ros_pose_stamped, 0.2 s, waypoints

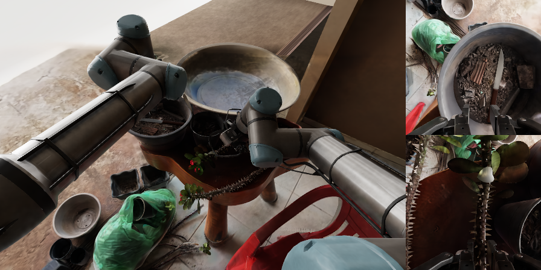R 661 -64 127, 26 20 -94, 70 64 33, 22. L 721 224 236, 14 2 -99, 98 14 14, 32. Camera 153 -3 788, 63 6 -77, 9 -100 0
right_pose: {position: {x: 0.6612, y: -0.0639, z: 0.1275}, orientation: {x: 0.400, y: 0.901, z: 0.146, w: 0.078}}
right_gripper: {position: 0.0222}
left_pose: {position: {x: 0.7206, y: 0.2239, z: 0.2359}, orientation: {x: 0.653, y: 0.754, z: 0.051, w: 0.046}}
left_gripper: {position: 0.0319}

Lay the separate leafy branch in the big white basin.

right_pose: {position: {x: 0.7215, y: -0.0962, z: 0.2105}, orientation: {x: 0.512, y: 0.837, z: 0.157, w: 0.110}}
right_gripper: {position: 0.0000}
left_pose: {position: {x: 0.7204, y: 0.2240, z: 0.2356}, orientation: {x: 0.653, y: 0.754, z: 0.051, w: 0.046}}
left_gripper: {position: 0.0320}
